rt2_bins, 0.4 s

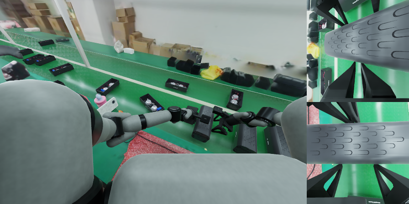R 408 -317 100, 24 44 -87, 87 -49 0, 84. L 457 -213 105, 24 -64 -73, -73 38 -57, 13. Base. Camera 64 61 648, 70 -1 -71, 0 -100 1

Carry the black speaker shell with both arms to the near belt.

0 126 115 99 128 128 129 16 126 116 98 129 128 127 217 128 128 128
